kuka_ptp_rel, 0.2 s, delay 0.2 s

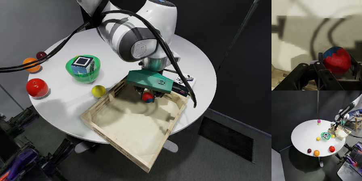R joints -21 46 -3 -100 4 145 -41, 592 -271 27, -2 0 -100, -26 97 0, 46. Camera 246 -426 462, 59 37 -72, 55 -83 2

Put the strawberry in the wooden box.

PTP_REL {A1 0.17, A2 0.01, A3 -0.16, A4 0.01, A5 0.22, A6 -0.02, A7 -0.13}
GRIP(5.9)
